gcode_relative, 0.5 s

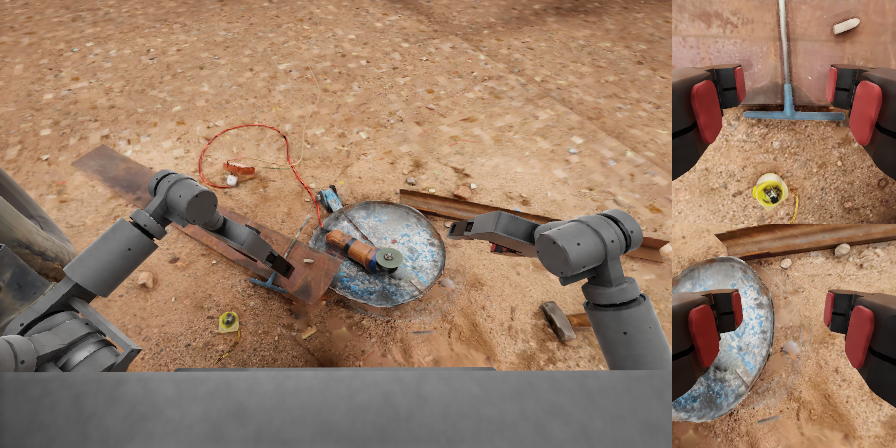R 634 -391 206, 53 0 -85, -29 -94 -18, 106. L 620 194 99, 18 -25 -95, -56 -82 10, 106. Base. Camera 139 0 951, 59 0 -80, 0 -100 0

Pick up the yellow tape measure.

T2 G91 G1 X0.0 Y3.3 Z21.1 A-0.1 B-0.1 C0.1 S106.0
